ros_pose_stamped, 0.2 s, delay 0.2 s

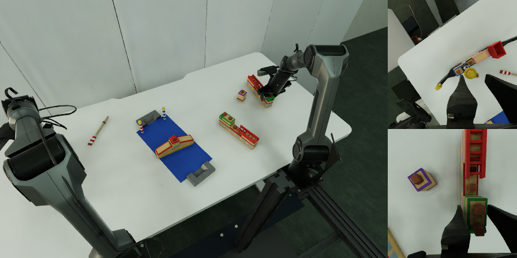R 372 -495 44, 25 -4 -97, -13 -99 1, 57. L 386 439 179, 8 23 -97, 85 -52 -6, 48. Camera -179 207 804, 55 -30 -78, -48 -88 0
right_pose: {position: {x: 0.3717, y: -0.4950, z: 0.0440}, orientation: {x: 0.989, y: -0.066, z: 0.129, w: 0.012}}
right_gripper: {position: 0.0568}
left_pose: {position: {x: 0.3858, y: 0.4386, z: 0.1790}, orientation: {x: -0.867, y: -0.483, z: -0.091, w: 0.084}}
left_gripper: {position: 0.0478}

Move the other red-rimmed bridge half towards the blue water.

right_pose: {position: {x: 0.3738, y: -0.4904, z: 0.0446}, orientation: {x: 0.990, y: -0.061, z: 0.129, w: 0.009}}
right_gripper: {position: 0.0000}
left_pose: {position: {x: 0.3857, y: 0.4389, z: 0.1790}, orientation: {x: -0.867, y: -0.483, z: -0.091, w: 0.084}}
